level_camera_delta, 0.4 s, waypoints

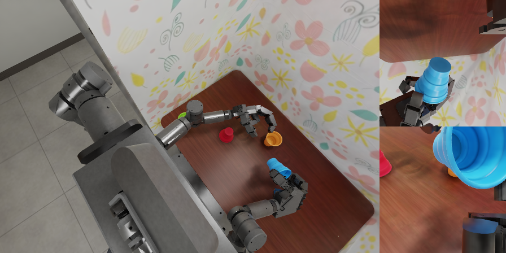R 368 780 64, -12 54 83, -77 -58 27, 62, tips -58 -57 142, -81 -136 145, -49 -141 138, -5 -90 64. L 303 751 246, 30 1 -95, 85 44 27, 75, tips -58 70 137, -72 152 129, -52 182 130, -11 105 32. Camera 968, 0 94 34, 100 0 0

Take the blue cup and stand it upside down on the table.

R467479568552495511499t501499499i500500500m500500500r500500500 L501503498499500501503t500500500i500499500m500499500r500500500
